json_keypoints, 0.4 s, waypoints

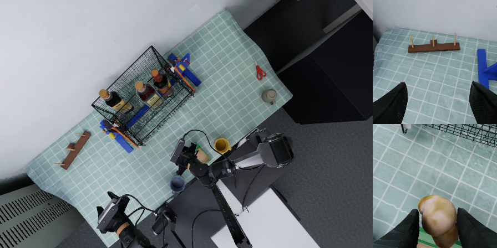R 201 39 162, 47 17 -87, 41 -91 4, 37. L 239 357 300, 79 25 -56, 27 -96 -5, 58. Camera 252 -44 1085, 3 -2 -100, -63 -78 0
{"right": {"points": [144.4, 19.0, 265.9, 189.0, 65.1, 160.6, 212.2, 13.5, 163.2]}, "left": {"points": [143.8, 326.7, 367.3, 249.0, 319.0, 298.0, 228.1, 394.3, 302.1]}}

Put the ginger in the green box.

{"right": {"points": [67.4, -8.4, 227.2, 115.7, 18.6, 120.3, 125.5, 1.2, 122.2]}, "left": {"points": [143.9, 326.7, 367.2, 249.2, 318.3, 297.8, 227.9, 394.9, 301.9]}}
